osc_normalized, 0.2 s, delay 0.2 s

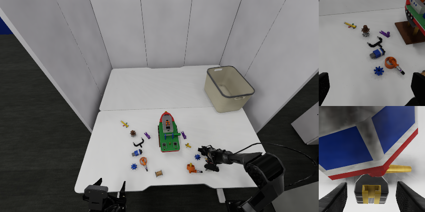R 316 -247 19, 46 -17 -87, 34 94 -1, 60. L 103 284 254, 85 -11 -51, -15 -99 -4, 100. Camera -45 70 929, 65 0 -76, -3 -100 -3

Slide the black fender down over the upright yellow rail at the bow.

[0.000, 0.000, 0.000, 0.000, 0.000, 0.000, 0.59, 0.000, 0.000, 0.000, 0.000, 0.000, 0.000, -1.00]
